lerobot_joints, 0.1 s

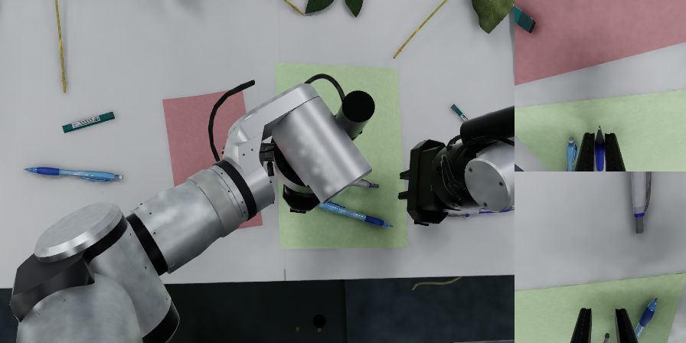R joints -12 -23 16 -103 -24 85 31, 241 -191 43, 1 10 -99, -99 11 0, 22. L joints -42 14 -50 -81 30 74 -50, 256 -28 38, -3 -20 -98, 99 -13 0, 9. Camera 142 201 860, 14 -19 -97, -1 -98 19
{"right_j1.pos": -12.5, "right_j2.pos": -22.8, "right_j3.pos": 16.4, "right_j4.pos": -102.8, "right_j5.pos": -24.0, "right_j6.pos": 84.7, "right_j7.pos": 31.1, "right_grip.pos": 25, "left_j1.pos": -42.1, "left_j2.pos": 13.5, "left_j3.pos": -49.6, "left_j4.pos": -80.6, "left_j5.pos": 30.5, "left_j6.pos": 74.3, "left_j7.pos": -50.4, "left_grip.pos": 11}

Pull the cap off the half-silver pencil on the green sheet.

{"right_j1.pos": -12.7, "right_j2.pos": -22.3, "right_j3.pos": 16.9, "right_j4.pos": -102.6, "right_j5.pos": -23.5, "right_j6.pos": 84.7, "right_j7.pos": 31.5, "right_grip.pos": 25, "left_j1.pos": -42.7, "left_j2.pos": 13.0, "left_j3.pos": -50.0, "left_j4.pos": -79.4, "left_j5.pos": 30.6, "left_j6.pos": 73.8, "left_j7.pos": -50.4, "left_grip.pos": 7}
